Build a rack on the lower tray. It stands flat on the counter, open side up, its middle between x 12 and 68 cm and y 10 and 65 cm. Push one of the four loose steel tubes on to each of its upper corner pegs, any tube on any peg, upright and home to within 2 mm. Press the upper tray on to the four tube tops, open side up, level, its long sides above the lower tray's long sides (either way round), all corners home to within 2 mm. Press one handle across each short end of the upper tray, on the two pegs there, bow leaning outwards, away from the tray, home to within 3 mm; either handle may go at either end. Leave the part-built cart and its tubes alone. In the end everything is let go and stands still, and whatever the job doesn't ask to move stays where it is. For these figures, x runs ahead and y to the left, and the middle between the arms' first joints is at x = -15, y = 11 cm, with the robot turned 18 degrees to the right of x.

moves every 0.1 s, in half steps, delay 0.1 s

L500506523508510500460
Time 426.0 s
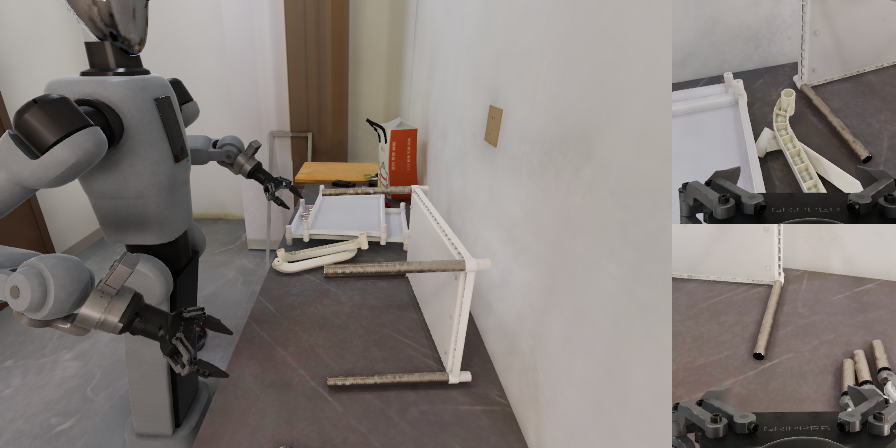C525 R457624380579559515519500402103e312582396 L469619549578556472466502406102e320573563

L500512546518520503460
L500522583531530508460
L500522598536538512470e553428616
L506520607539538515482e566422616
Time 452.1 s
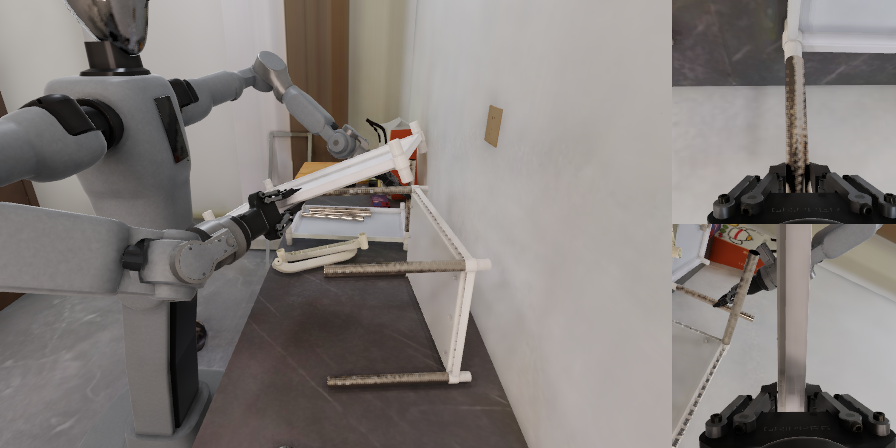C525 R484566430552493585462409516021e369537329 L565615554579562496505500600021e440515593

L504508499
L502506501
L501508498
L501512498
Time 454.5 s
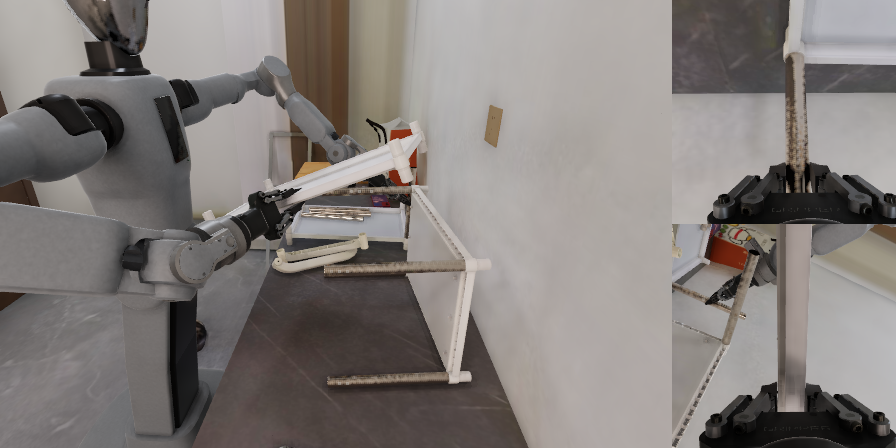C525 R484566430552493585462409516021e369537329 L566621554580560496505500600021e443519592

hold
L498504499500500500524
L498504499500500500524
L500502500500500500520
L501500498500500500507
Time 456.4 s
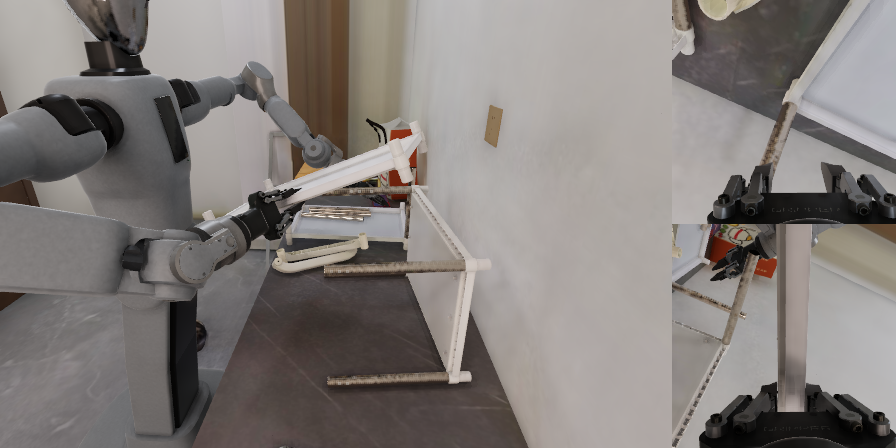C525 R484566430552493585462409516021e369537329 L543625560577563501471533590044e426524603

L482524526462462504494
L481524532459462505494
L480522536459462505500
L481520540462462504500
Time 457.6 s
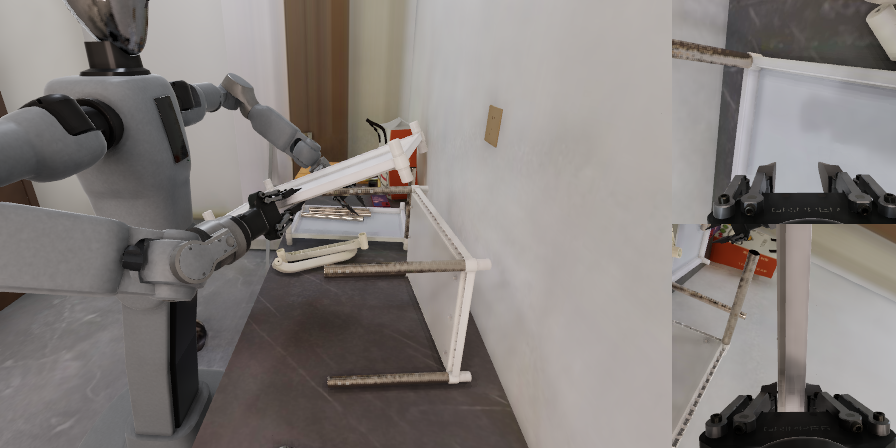C525 R484566430552493585462409516021e369537329 L524638581567574501426566486039e403533611

L451500542462462502500
L447500543462460504500
L449494542460462501500
L447492543460462501500
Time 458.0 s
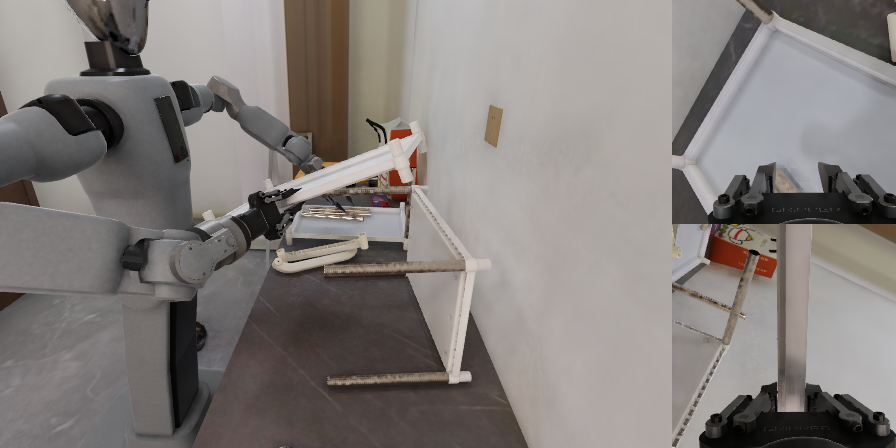C525 R484566430552493585462409516021e369537329 L513640590565576497434554447039e388535612

L444492547462460504500
L444490545462460504500
L446492545462460504500
L446496547464460504500
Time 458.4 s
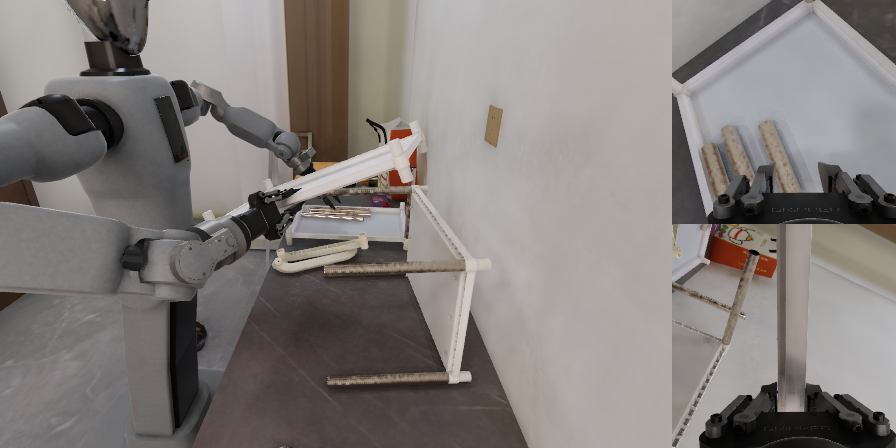C525 R484566430552493585462409516021e369537329 L500639598563577493453531417039e373539611

L460506541463460506500
L470518533462460510500
L490532522475472508500
L505544514486482505500
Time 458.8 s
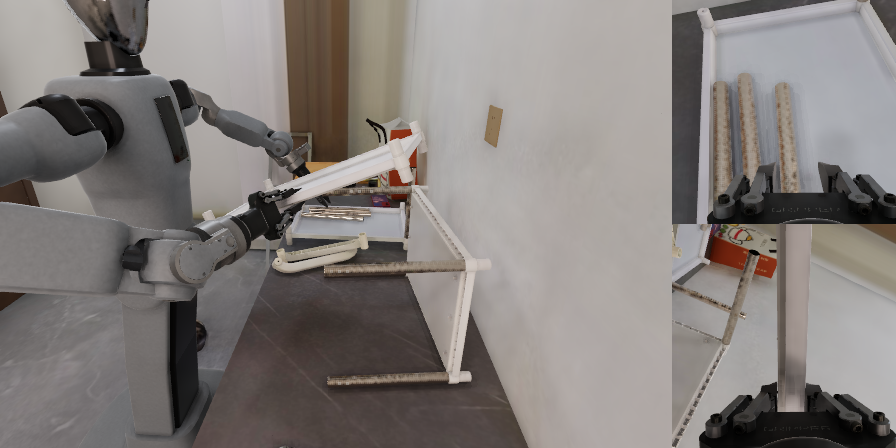C525 R484566430552493585462409516021e369537329 L493641605561578489477504403039e365542609

L511538505495492505500e540488511
L511528507e535484510
L505516505
L496508505
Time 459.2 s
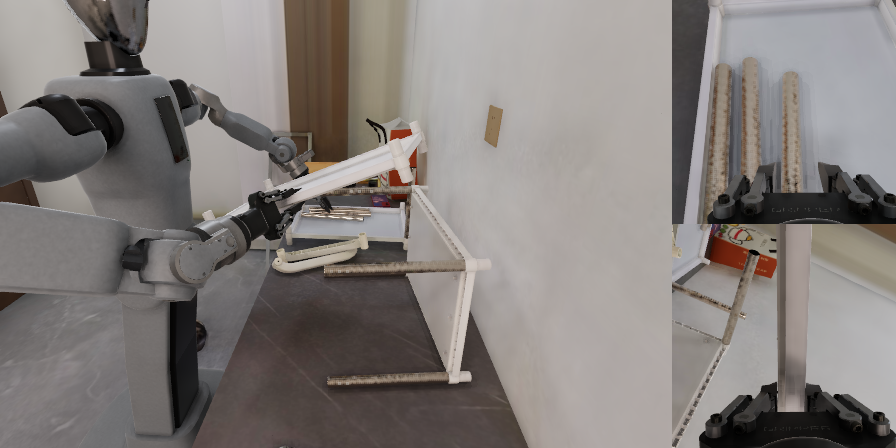C525 R484566430552493585462409516021e369537329 L495647605560579489482499402039e371541611

hold
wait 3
L508512502
L514520502
L512522501
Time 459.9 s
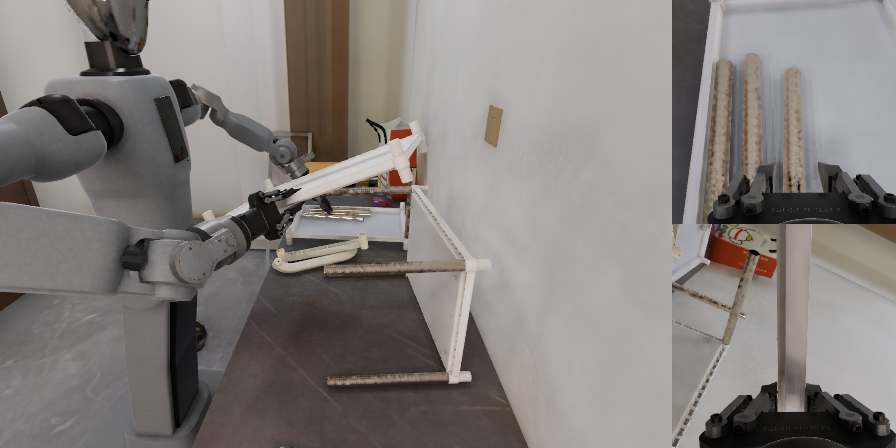C525 R484566431552493585462409516021e369537329 L496649605560579489483500401039e373541611

L505520504
L501518504
L499516504
L501514502
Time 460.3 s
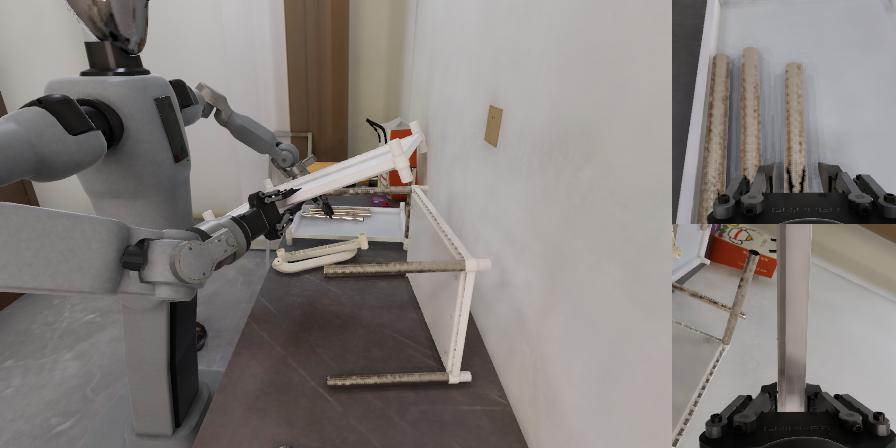C525 R484566431552493585462409516021e369537329 L497653606560579489483500401039e377540612

L500514500
L500512500
L499512502
L499508502
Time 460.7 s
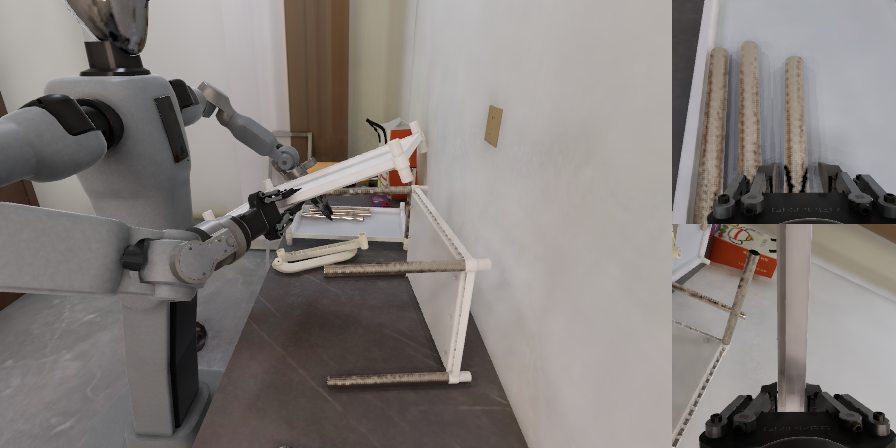C525 R484566431552493585462409516021e369537329 L497655605560579489483500401039e379539612

L499504502500500500462
L500502500500500500462
L500502500500500500474
L500502500500500500480
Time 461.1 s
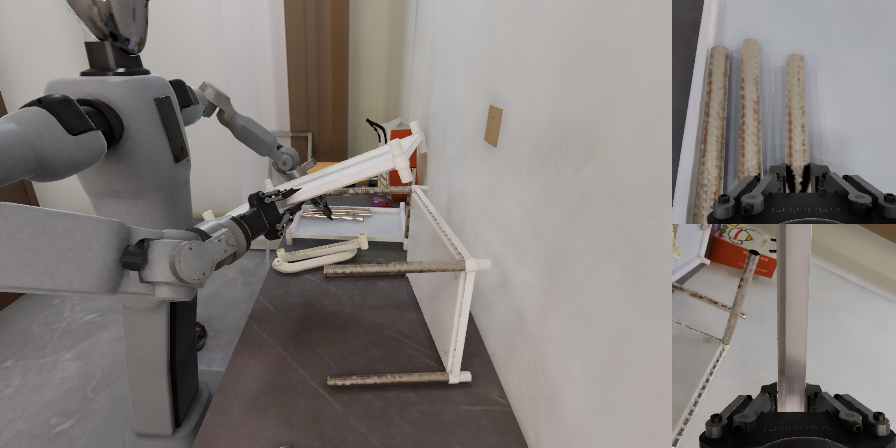C525 R484566431552493585462409516021e369537329 L497656606560579489483500401021e380539612

L500502500500500500480
L500502500500500500480
hold
hold
hold
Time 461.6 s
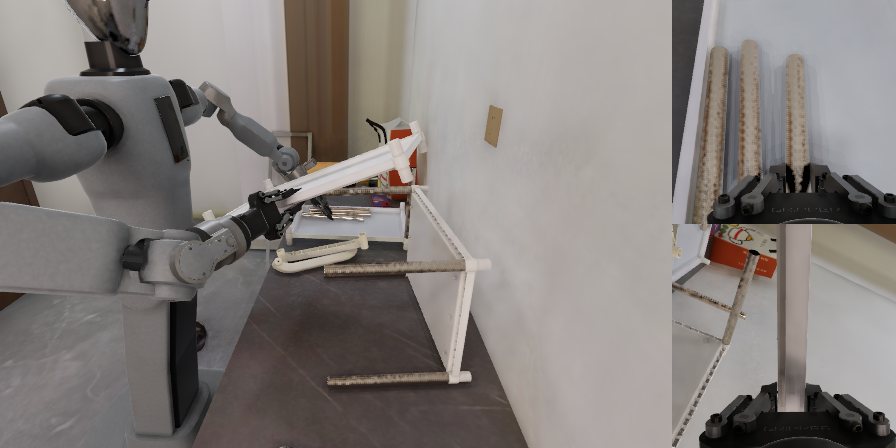C525 R484566431552493585462409516021e369537329 L497656606561579489483500401021e380539612

hold
L498482501
L498462501
L507432498503506497490
L514410494508512494490
L530418498521524491490
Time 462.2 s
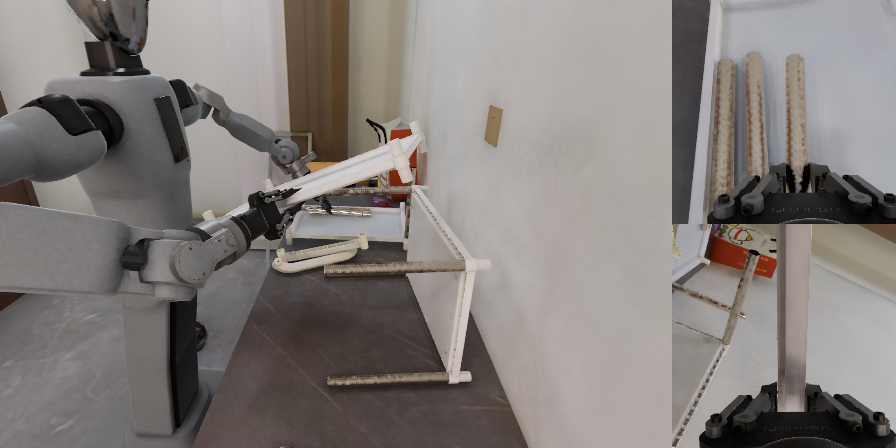C525 R484566431552493585462409516021e369537329 L497647607560580490481502402021e374540611

L541436501534536489490
L553450504538540490490
L559458506537540494490
L565462512539538494490
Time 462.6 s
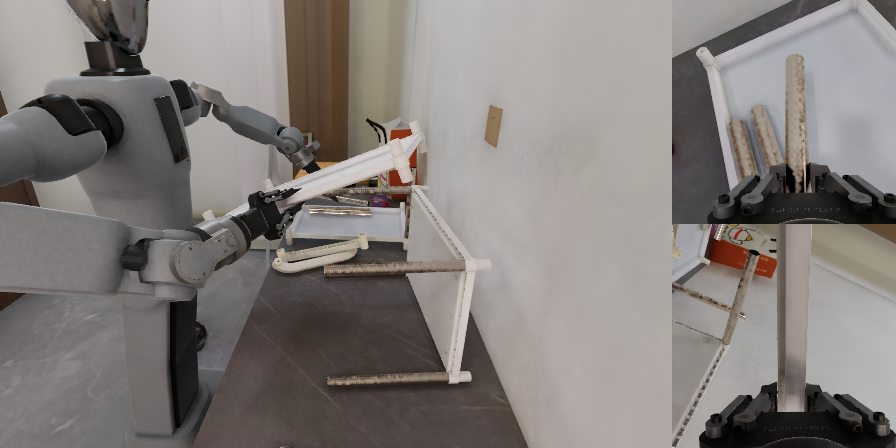C525 R484566431552493585462409516021e369537329 L505636608562578493457527414021e375539611

L566464518541536495490
L564466516540536497490
L566466516540538497490
L566466516540536497490
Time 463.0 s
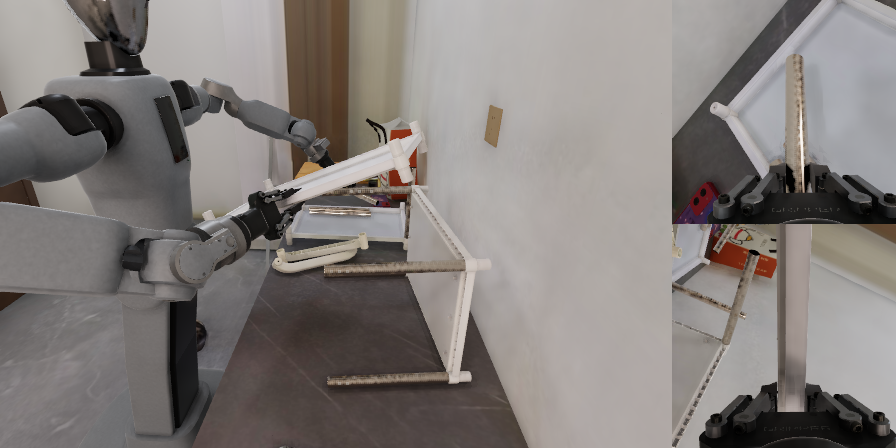C525 R484566431552493585462409516021e369537329 L518629611564577499438551441021e386536612

L563466519540534497490
L564464516542536497490
L564464518542536497490
L562462515542534497490
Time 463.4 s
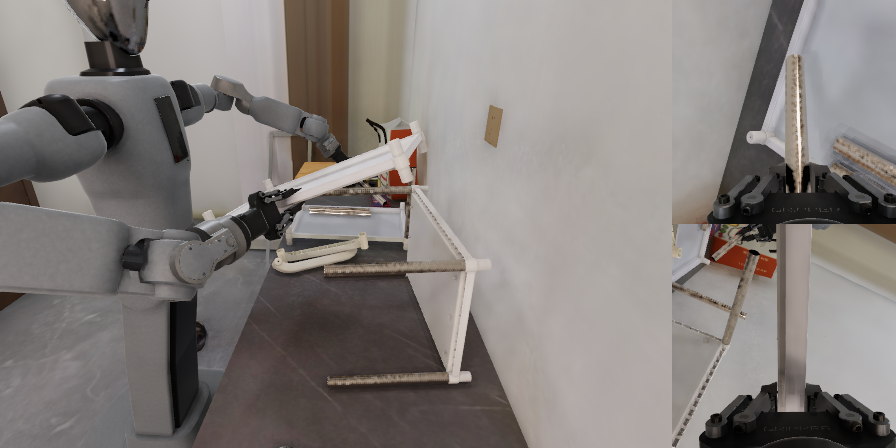C525 R484566431552493585462409516021e369537329 L531623614566575506427565478021e396534612

L562460517542534497490
L561458513542534499490
L560458516542534499490
L560456515542534499490
